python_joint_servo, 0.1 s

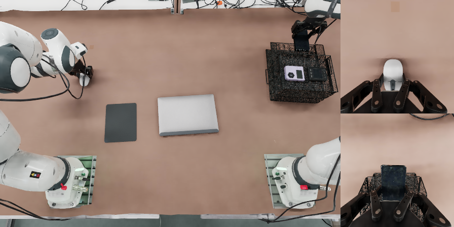R joints -10 33 2 -94 -4 125 -2, 669 -641 140, -3 -3 -100, -10 -99 3, 73. L joints -13 26 11 -132 -13 157 7, 520 521 14, 0 0 -100, -1 -100 0, 58. Camera -48 35 1022, 32 1 -95, -1 -100 -1
right.servo_j([-0.171, 0.570, 0.028, -1.635, -0.063, 2.186, -0.027])
right.gripper.move(0.073)
left.servo_j([-0.222, 0.454, 0.195, -2.306, -0.220, 2.735, 0.127])
left.gripper.move(0.058)

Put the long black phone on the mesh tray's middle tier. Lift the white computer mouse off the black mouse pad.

right.servo_j([-0.194, 0.602, 0.046, -1.671, -0.037, 2.275, -0.068])
right.gripper.move(0.032)
left.gripper.move(0.017)
